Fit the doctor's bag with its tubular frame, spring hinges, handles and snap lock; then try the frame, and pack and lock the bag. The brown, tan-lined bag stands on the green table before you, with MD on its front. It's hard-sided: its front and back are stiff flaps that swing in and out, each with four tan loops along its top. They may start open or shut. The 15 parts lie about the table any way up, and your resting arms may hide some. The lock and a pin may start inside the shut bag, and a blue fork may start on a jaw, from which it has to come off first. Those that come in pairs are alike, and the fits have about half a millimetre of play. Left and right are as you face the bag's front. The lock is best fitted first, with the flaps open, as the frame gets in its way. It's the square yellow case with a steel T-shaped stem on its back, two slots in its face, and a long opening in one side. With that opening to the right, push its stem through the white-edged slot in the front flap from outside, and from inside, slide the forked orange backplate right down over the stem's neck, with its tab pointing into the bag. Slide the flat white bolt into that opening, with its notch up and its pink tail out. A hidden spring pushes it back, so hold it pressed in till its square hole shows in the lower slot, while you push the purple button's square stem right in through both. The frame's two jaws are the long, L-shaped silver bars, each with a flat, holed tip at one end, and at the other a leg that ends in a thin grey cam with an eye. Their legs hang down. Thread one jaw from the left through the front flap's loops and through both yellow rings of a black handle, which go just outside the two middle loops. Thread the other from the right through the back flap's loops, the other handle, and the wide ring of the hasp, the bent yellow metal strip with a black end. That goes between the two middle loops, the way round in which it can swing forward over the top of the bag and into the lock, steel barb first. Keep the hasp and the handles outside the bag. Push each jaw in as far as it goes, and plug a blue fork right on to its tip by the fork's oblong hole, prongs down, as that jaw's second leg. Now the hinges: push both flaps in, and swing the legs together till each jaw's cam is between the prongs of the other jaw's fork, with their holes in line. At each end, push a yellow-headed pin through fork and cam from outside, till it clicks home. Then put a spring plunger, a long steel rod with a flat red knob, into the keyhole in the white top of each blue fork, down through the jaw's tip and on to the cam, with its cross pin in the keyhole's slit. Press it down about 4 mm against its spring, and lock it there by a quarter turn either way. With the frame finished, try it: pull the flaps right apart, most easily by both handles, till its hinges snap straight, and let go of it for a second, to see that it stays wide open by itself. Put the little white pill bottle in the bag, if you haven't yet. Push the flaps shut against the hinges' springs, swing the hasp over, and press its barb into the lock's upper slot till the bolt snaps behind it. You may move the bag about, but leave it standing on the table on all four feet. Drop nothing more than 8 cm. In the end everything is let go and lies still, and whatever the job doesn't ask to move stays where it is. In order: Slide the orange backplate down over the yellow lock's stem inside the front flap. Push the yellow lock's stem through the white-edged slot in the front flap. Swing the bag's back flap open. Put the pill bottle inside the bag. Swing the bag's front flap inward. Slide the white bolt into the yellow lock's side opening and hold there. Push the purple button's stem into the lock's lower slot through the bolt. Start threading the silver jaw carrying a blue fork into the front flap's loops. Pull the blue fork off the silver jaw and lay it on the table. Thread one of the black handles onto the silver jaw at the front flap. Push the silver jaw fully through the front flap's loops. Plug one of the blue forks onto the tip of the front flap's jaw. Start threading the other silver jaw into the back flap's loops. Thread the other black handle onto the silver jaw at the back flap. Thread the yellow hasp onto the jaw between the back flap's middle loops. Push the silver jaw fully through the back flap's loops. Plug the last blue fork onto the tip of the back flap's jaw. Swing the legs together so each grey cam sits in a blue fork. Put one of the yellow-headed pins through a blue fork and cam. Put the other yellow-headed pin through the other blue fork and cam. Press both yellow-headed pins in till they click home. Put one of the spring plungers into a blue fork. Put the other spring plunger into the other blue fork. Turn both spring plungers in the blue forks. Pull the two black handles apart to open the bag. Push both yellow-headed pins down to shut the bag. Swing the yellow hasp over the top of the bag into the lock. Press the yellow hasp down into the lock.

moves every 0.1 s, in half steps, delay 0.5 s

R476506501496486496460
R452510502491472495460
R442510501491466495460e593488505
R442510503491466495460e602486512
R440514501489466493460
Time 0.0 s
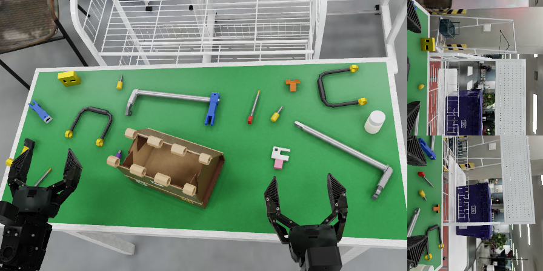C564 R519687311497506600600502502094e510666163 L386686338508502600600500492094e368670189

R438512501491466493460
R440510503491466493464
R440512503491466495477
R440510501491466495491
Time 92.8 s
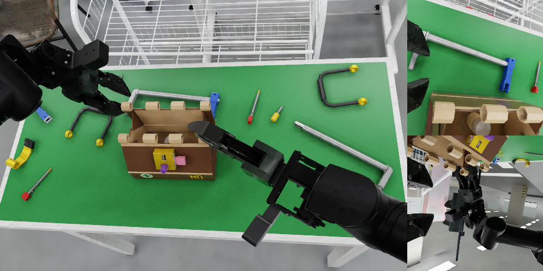C564 R470662325417497555494401485036e572616238 L423703366542590509503509400036e360628284

L523506524
L514506520502502502500
L512504517
L510504513
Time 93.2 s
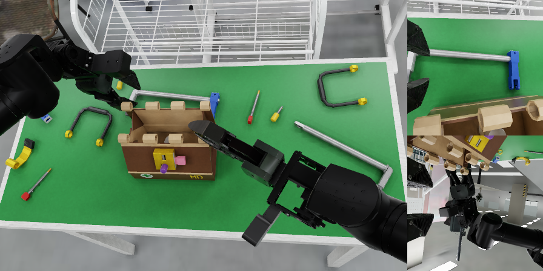C564 R470662325417496555494401485036e572616237 L428705372532594515481522404036e367627287

L509502511502500502500
L509502511
L509502511
L507502511500500502500
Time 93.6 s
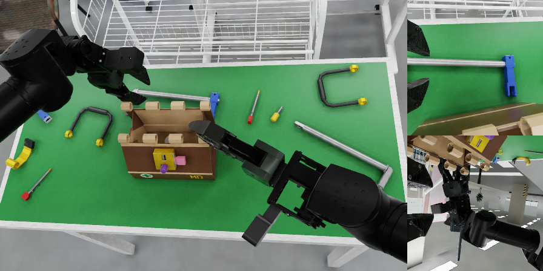C564 R470662325417497555494401485036e572616237 L433707375532594515479523405036e374627290

L503502508
hold
hold
hold
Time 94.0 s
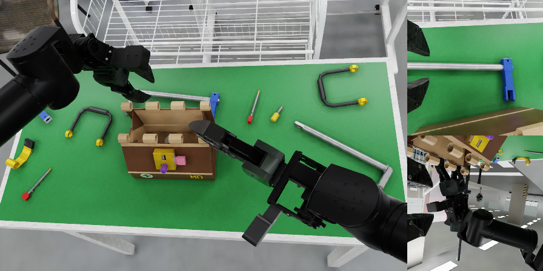C564 R470662325417497555494401485036e572616237 L435707377531594516479523405036e378627291

hold
hold
hold
L502516502
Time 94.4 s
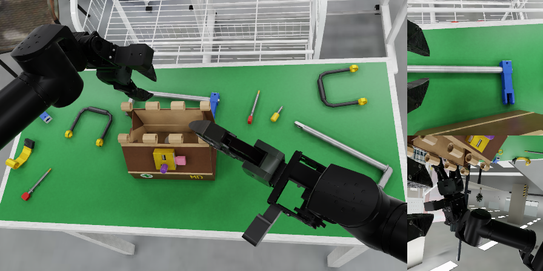C564 R471662325417497555494401485036e572616237 L436708378530594516479523405036e381627291

L504530504
L502532502
L500528502
L500524502
L502524500
L500520502
L502518502
L500512500
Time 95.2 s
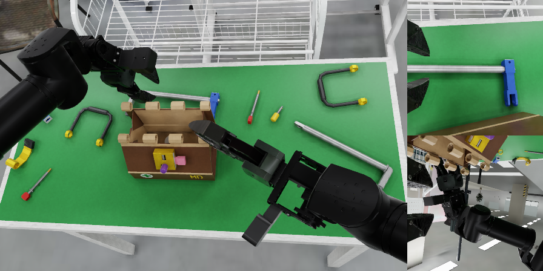C564 R471662325417497555494401485036e572616237 L436712379530594516479523405036e385629291

L500514500
L500514502
L500514500
L498508500
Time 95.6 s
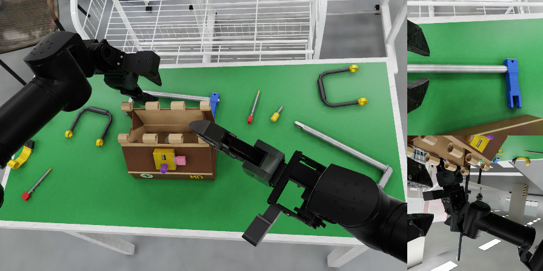C564 R471662325417497555494401485036e572616237 L437715379530594516479523405036e388630291

L500506498
L500504498500500500465
L500504498500500500465
L498502500500500500474
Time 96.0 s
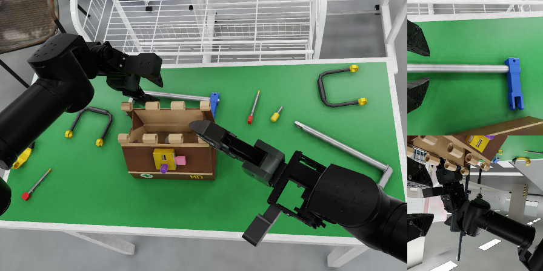C564 R471662325417497555494401485036e572616237 L437718379530594516479523405036e390630291

L498502500500500500487
L498502500500500500487
L498502500500500500487
hold
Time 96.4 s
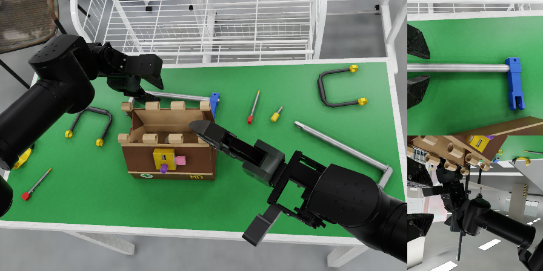C564 R471662325417497555494401485036e572616237 L437718379530594516479523405014e391631291

hold
hold
hold
hold
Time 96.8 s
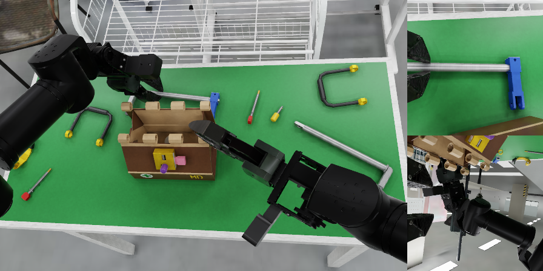C564 R471662325417497555494401485036e572616237 L437718379531594516478523405014e390631291

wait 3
L496474496
L493444495
L510414501504504496490
L532400502507508491490
L555402506509508489490
L574406512511508487490
L577402507507506491490
